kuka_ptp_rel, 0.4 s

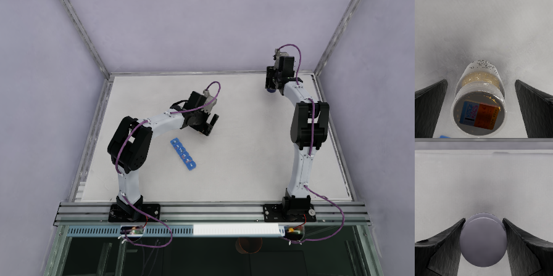R joints 0 128 102 -11 0 0, 603 -304 85, 80 0 -60, 1 -100 0, 48. L joints -35 112 76 -18 1 0, 384 41 39, 48 -34 -81, -57 -82 0, 87. Camera -180 -5 941, 49 2 -87, 0 -100 -2

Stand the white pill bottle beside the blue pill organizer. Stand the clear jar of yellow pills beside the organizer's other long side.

R: PTP_REL {A1 0.09, A2 -0.21, A3 -0.21, A4 0.00, A5 0.07, A6 0.05}
R: GRIP(36.0)
L: PTP_REL {A1 -0.03, A2 0.51, A3 -0.31, A4 0.91, A5 -0.07, A6 0.03}
L: GRIP(83.9)
